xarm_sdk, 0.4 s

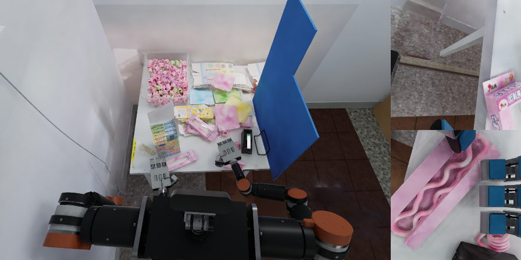R 476 -142 27, -2 -20 -98, -98 22 -2, 19, tips -100 -68 134, -92 -100 128, -64 -113 122, -41 -131 121. L 339 187 13, 5 3 -100, 68 73 6, 121, tips -103 43 145, -144 185 138, -114 201 137, -82 213 136. Camera -85 13 1311, 50 2 -86, 6 -100 2
right.set_servo_cartesian([475.7, -142.4, 27.0, -178.6, -11.7, -102.9])
right.set_gripper_position(112)
right.move_thumb(-100.1, -68.4, 134.0)
right.move_index(-91.9, -100.3, 128.4)
right.move_middle(-64.4, -112.9, 122.4)
right.move_ring(-40.5, -131.4, 120.8)
left.set_servo_cartesian([338.8, 187.1, 12.8, 176.7, 1.0, 137.0])
left.set_gripper_position(710)
left.move_thumb(-103.1, 42.7, 145.4)
left.move_index(-144.1, 185.4, 137.6)
left.move_middle(-114.4, 201.3, 136.6)
left.move_ring(-82.2, 212.8, 136.1)

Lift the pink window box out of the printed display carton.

right.set_servo_cartesian([475.7, -142.7, 35.9, -178.5, -11.7, -102.9])
right.set_gripper_position(198)
right.move_thumb(-100.2, -66.1, 135.6)
right.move_index(-96.8, -107.8, 133.2)
right.move_middle(-69.3, -121.0, 128.2)
right.move_ring(-45.2, -139.8, 126.5)
left.set_servo_cartesian([338.8, 187.4, 11.5, 176.6, 1.0, 137.1])
left.set_gripper_position(733)
left.move_thumb(-103.0, 42.8, 145.4)
left.move_index(-143.7, 184.8, 137.9)
left.move_middle(-114.0, 200.7, 136.8)
left.move_ring(-81.8, 212.1, 136.2)
